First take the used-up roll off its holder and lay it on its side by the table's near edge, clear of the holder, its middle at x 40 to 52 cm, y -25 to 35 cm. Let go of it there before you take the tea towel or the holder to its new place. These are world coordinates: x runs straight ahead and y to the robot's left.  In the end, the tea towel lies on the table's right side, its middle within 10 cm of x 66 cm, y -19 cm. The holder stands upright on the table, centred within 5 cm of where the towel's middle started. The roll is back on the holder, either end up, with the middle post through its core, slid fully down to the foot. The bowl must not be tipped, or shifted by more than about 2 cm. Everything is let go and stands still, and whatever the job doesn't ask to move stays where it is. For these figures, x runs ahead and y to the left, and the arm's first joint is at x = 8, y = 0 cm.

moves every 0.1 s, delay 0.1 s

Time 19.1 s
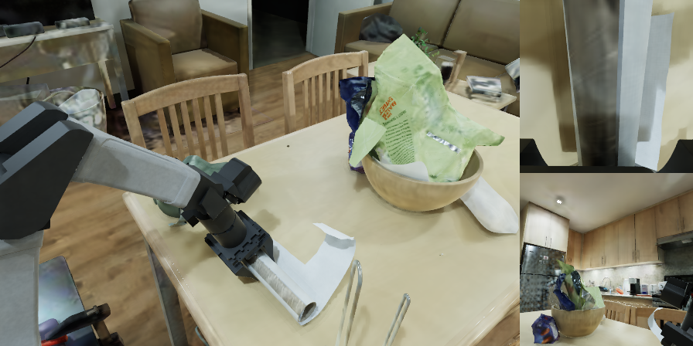C536 R502645369532591526571459556041

R498498497
R498501497
R497503496
R497504496
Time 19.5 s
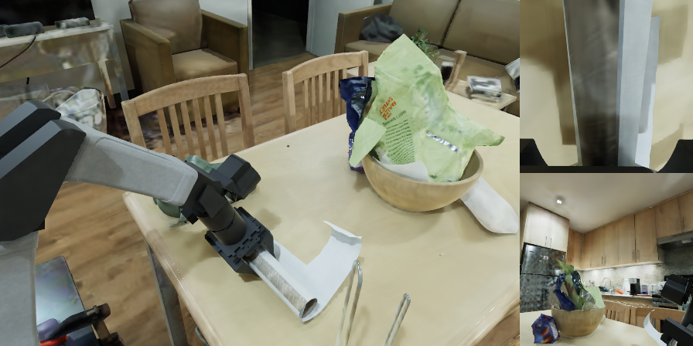C536 R502643369534590527571457556041

R498504497
R499502498
hold
hold
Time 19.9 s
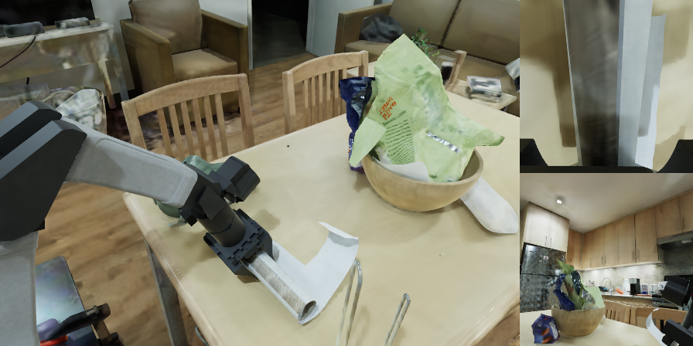C536 R502644369533591526571458556041

R500501499499501500534
R500501499499501500534
R500500499499500500526
R499501500500500501505
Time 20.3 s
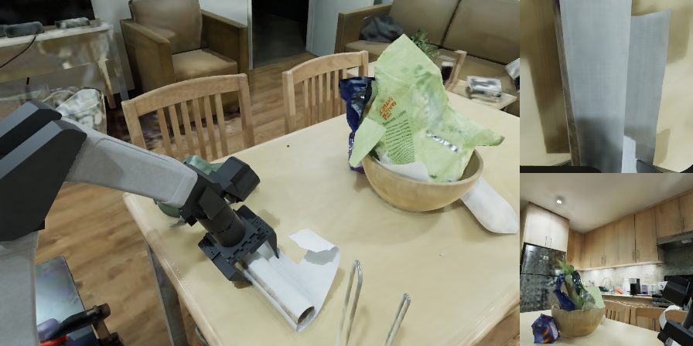C536 R502644369533591526571458557072

hold
hold
hold
R497499497500500499500
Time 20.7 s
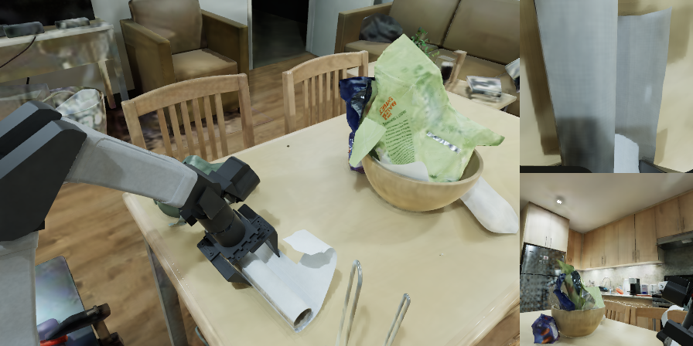C536 R502644369533591526571458557075

R494497494501501498500
R489496490502500497500
R487493490503500496500
R487491492504500495500
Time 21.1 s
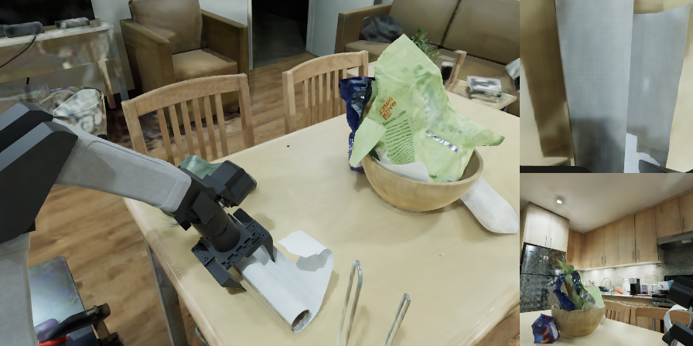C536 R498645365532591526571459557075

R487491493504500495500
R487492491504501495500
R485494491504501495500
R484494491504501495500
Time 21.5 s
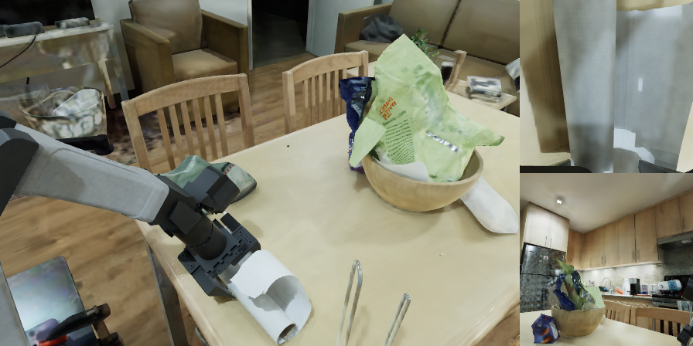C536 R493643360535590528570456556075

R484495492504501496500
R485494492504501496500
R486494491504502496500
R484494490503502496500
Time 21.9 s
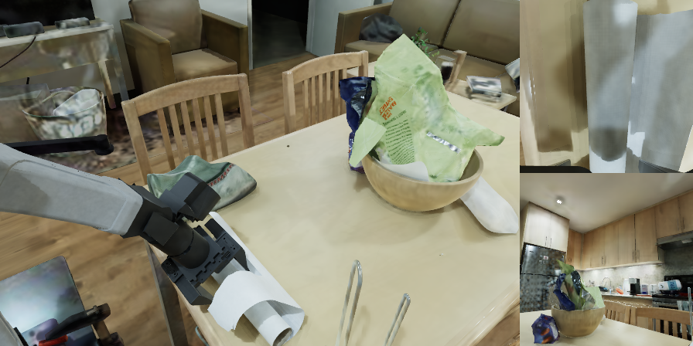C536 R487642356537588530569453555075

R483495489503502496500
R481491488503502495500
R480487485504502495500
R478478484504502496500
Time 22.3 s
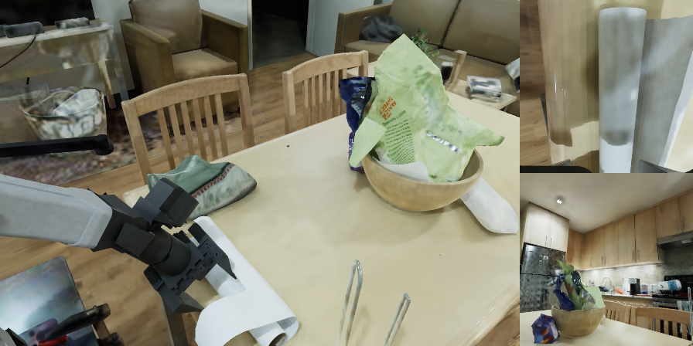C536 R481640352540586532567449554075

R475472483504503497500
R472471495505507504493
R469474506506511511493
R472479520506514518487
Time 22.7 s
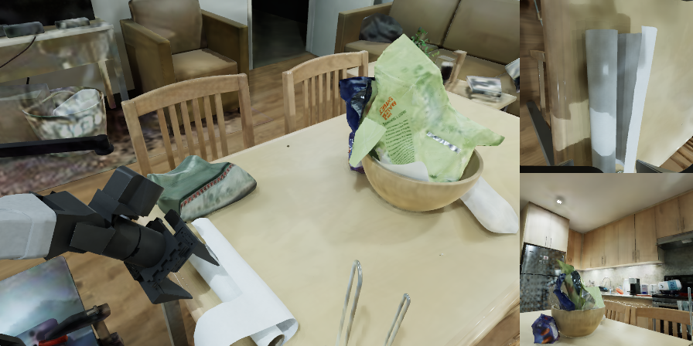C536 R475628351545580540564440548067

R477474531510517519487
R481477535510518520487
R479484533510518521487
R481493523506515518487
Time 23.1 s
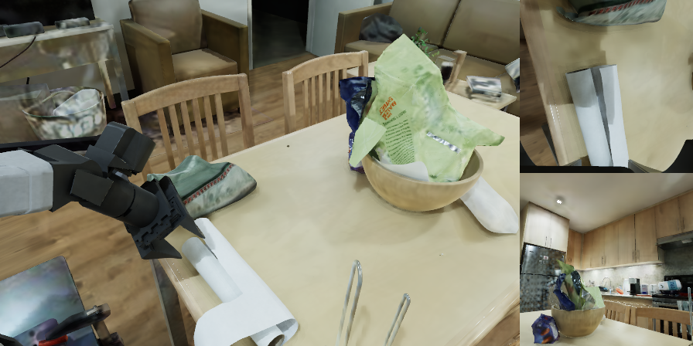C536 R470618362540580545577444531042

R479496525507514519487
R478496530508514520487
R482497526507511517490
R481496532509511517509
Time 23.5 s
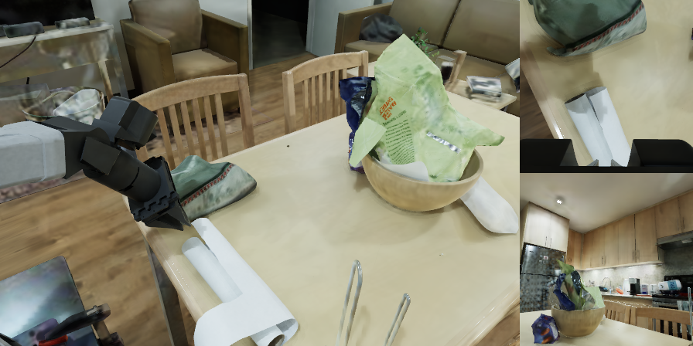C536 R466614371535581548587453515018

R479497535510513519500
R482499530508510516505
R481501535509511517511
R481503538511513518513
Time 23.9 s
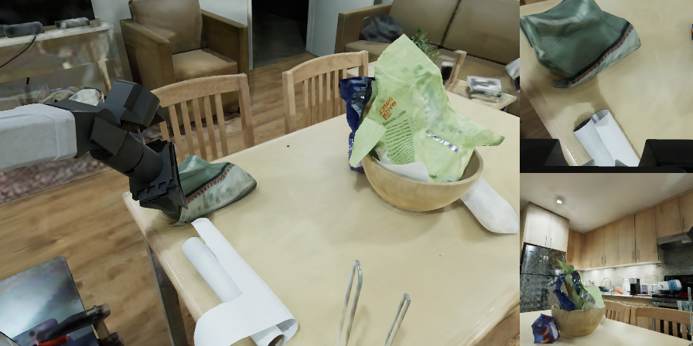C536 R463613379530580552593464501026

R484502535510510514506
R484502539512510514516
R486501540513510514518
R487500542513510513509
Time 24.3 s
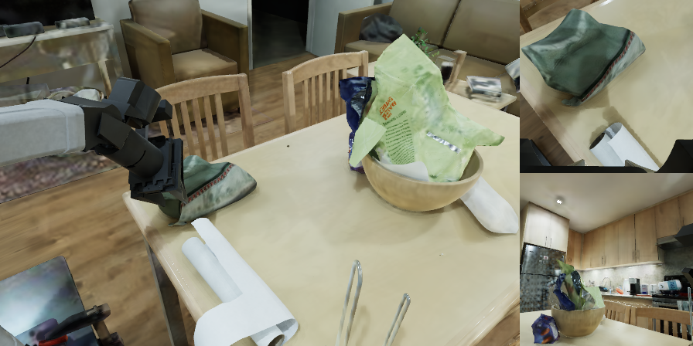C536 R459614386526580555597476489050

R488500541512509512513
R489498538512508511514
R490497535511507509507
R491497531510506508500
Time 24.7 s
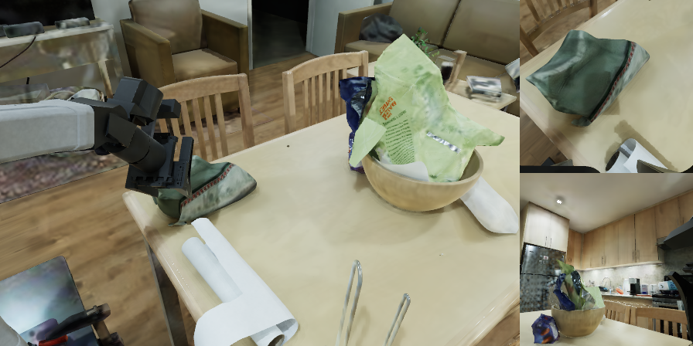C536 R457616393524577559597487478069

R492497528508504507500
R493497525507503506500
R494497524507502505507
R493497524506502505507
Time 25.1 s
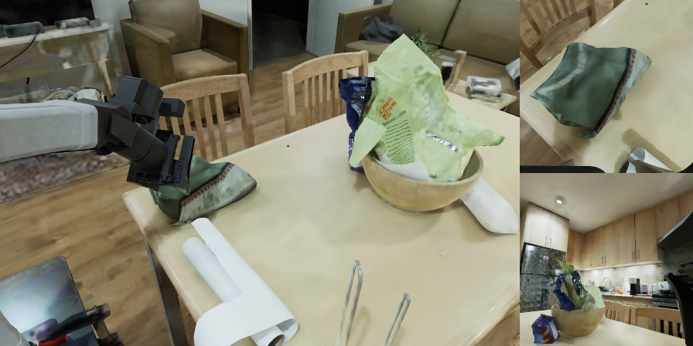C536 R456616397523575562596493473069

R492498525506502505500
R493499523506502505500
R494499520505501504500
R495498517504501503500
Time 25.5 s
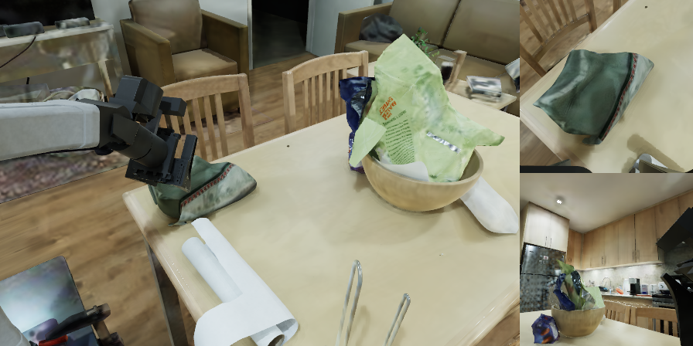C536 R455616400523574563595496470075

R496499515503500502500
R496499515503500502500
R496499515503499502500
R496499512503499502500
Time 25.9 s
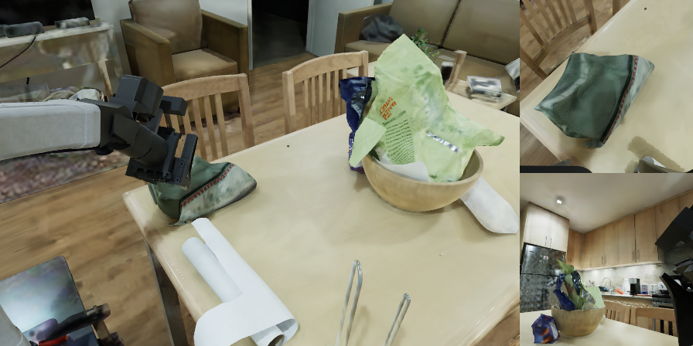C536 R455616401523573564595498469075

R497498508
R499498504
R500499502
hold
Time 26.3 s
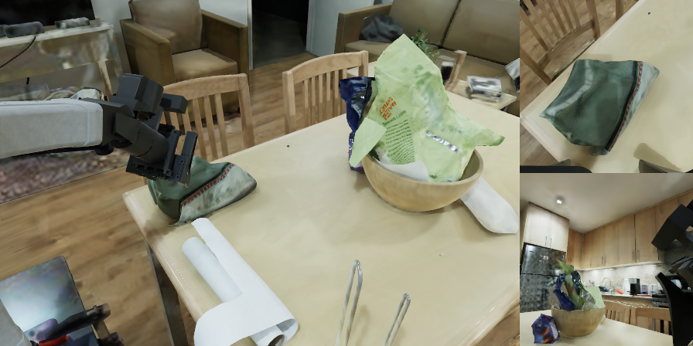C536 R454616404521572566595500470075

hold
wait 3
R503503512498500500493
R507506526496500500493
R509509537495500501487
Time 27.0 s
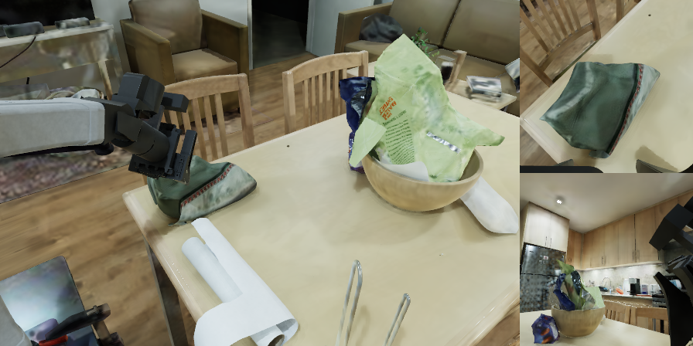C536 R455616407521572567595500470067

R509512536493500501487
R507514530491500502487
R507515528490500502487
R507516527490501502487
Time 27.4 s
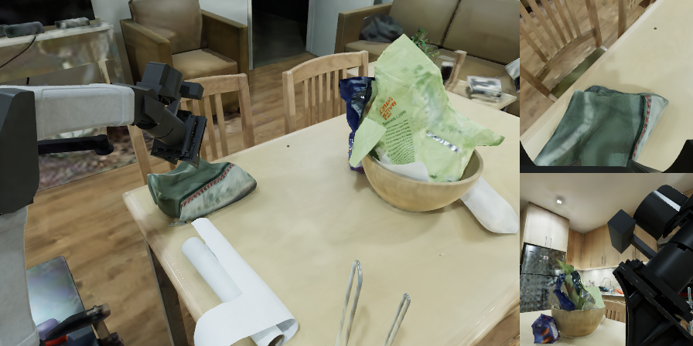C536 R459617423520572566596500471042

R506518524489501502487
R505525518489501502487
R504530512489501502487
R502530502490501502492
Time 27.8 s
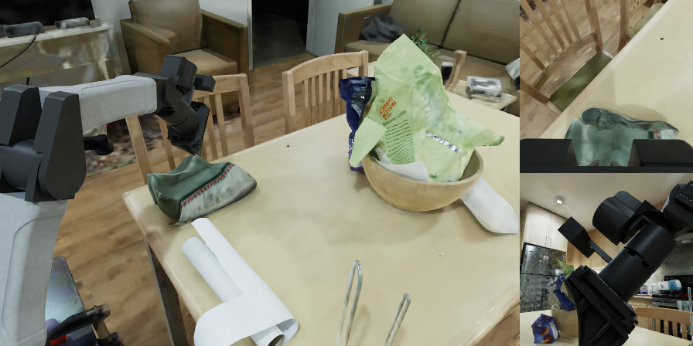C536 R463620437519574565596500472017

R501530497491501501488
R500526495492501501500
R501522498494501500496
R501517498495501500493
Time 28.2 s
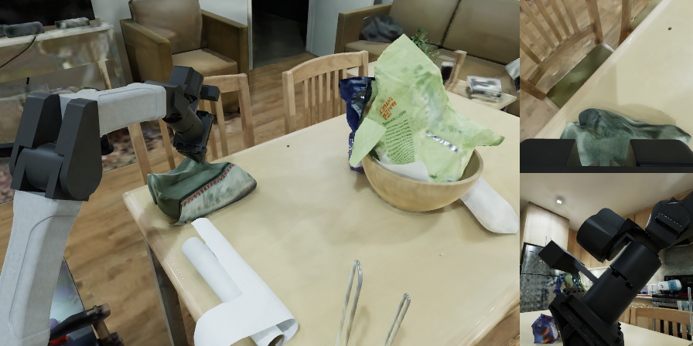C536 R463627439518577562596500472005

R501516496495501500500
R501514497496501500500
R501513497497501499500
R501512498497501499500
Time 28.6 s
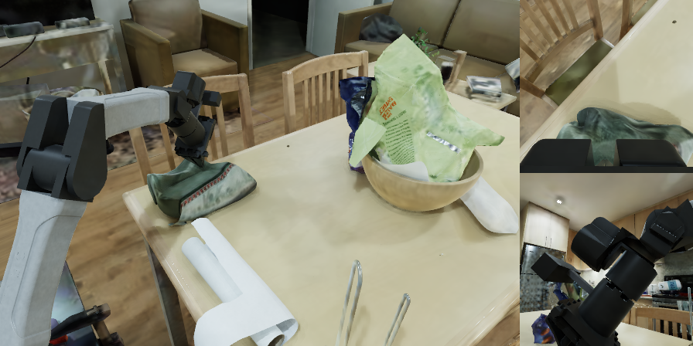C536 R463631440517578560596500472000

R501513498
R502516498
R502517499
R502515498
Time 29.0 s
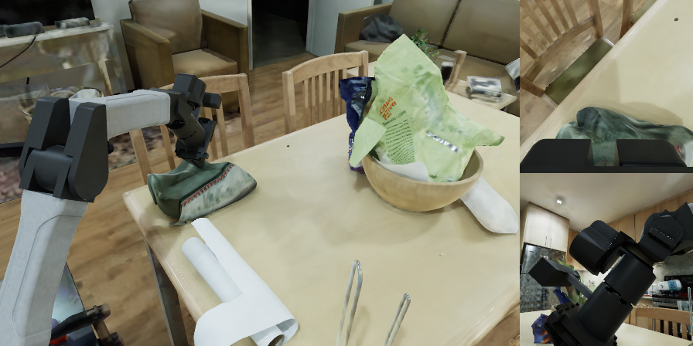C536 R463632440517578560596500472000

R502514497
R501512495497501499500
R501512495497501499500
R501512495497501499500
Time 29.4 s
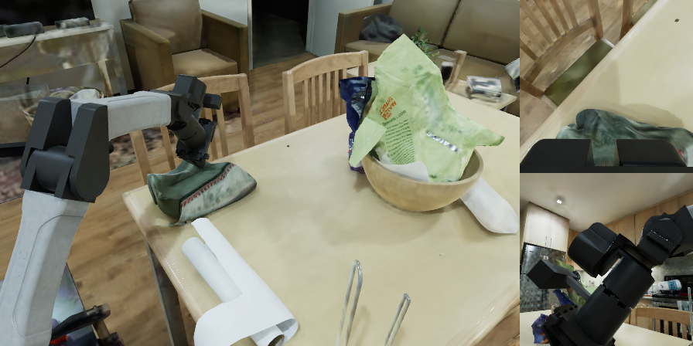C536 R464633441517578560596500472000

R501512495497501499500
R500512494497501500500
R500511494497501500500
R500510494497501500500
